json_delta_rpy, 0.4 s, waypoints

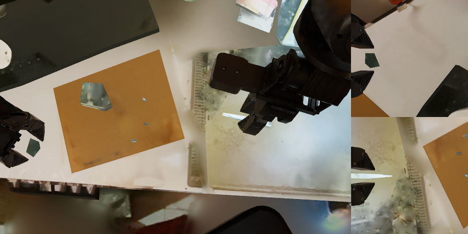R 315 -210 16, 12 13 -98, 76 -64 1, 23. L 457 192 24, 0 0 -100, 49 -87 0, 41. Camera 174 23 750, 27 -14 -95, -46 -89 0

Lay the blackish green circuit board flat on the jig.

{"right": {"position": {"x": 0.0, "y": 0.0, "z": -2.0}, "rotation": {"roll": 0.0, "pitch": 0.2, "yaw": -0.1}, "grip": 0.21}, "left": {"position": {"x": -0.4, "y": 0.0, "z": -0.6}, "rotation": {"roll": 0.1, "pitch": -0.6, "yaw": -0.3}}}
